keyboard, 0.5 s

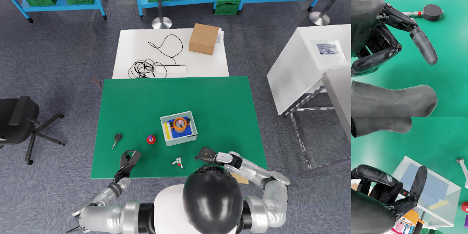R 133 1144 216, -18 98 0, -83 -15 54, 47, tips 35 126 121, 46 147 148, 30 99 79, 7 105 80, -18 110 73. L -286 1196 288, 62 65 43, 72 -26 -64, 31, tips 79 -125 100, 90 -128 135, 48 -91 76, 27 -99 79, 11 -103 74. Camera 1287, -2 91 42, 100 2 0

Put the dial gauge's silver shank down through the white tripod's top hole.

R> x2 L> a113 f37 w62 k10 q12 j20 x1
